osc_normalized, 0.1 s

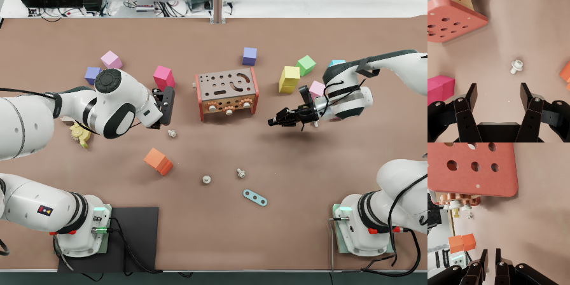R 350 -208 90, -6 87 -48, -4 -49 -87, 15. L 345 220 172, 21 -19 -96, -96 15 -24, 63. Camera -87 27 1040, 35 0 -94, 0 -100 0

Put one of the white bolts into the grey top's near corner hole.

[0.047, -0.050, 0.009, -0.105, -0.002, 0.048, -0.24, -0.009, 0.073, -0.016, -0.011, 0.036, 0.108, -0.41]
